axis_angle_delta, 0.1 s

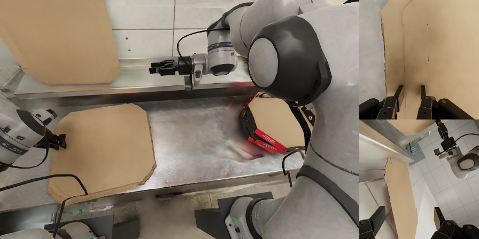R 602 5 311, 7 99 -11, -87 11 48, 75. L 388 455 56, -1 -6 -100, 10 -99 6, 30. Camera 71 -8 833, 46 -12 -88, -13 -99 7

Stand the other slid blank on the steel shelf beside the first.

right position: -6.3 -6.2 -2.5; rotation: -0.21 0.98 -0.04 13.0; gripper: 7.2
left position: -0.1 -2.4 0.3; rotation: 0.26 -0.80 0.54 0.2; gripper: 3.0
